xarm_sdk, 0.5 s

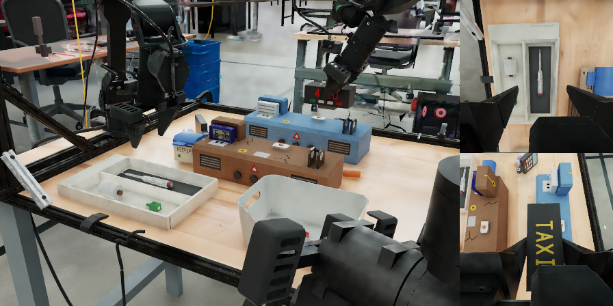R 149 -94 166, 2 48 -88, 100 -4 0, 46. L -190 190 115, 0 18 -98, 100 0 0, 79. Camera -844 -372 426, 81 45 -38, 49 -87 -1
right.set_servo_cartesian([149.1, -93.9, 165.6, -179.7, -28.6, 87.4])
right.set_gripper_position(488)
left.set_servo_cartesian([-190.3, 189.6, 115.5, -179.8, -10.3, 89.8])
left.set_gripper_position(841)

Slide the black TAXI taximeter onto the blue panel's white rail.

right.set_servo_cartesian([208.9, -98.9, 127.9, -180.0, -29.7, 86.5])
right.set_gripper_position(0)
left.set_servo_cartesian([-190.5, 189.7, 115.3, -179.8, -10.4, 89.9])
left.set_gripper_position(850)
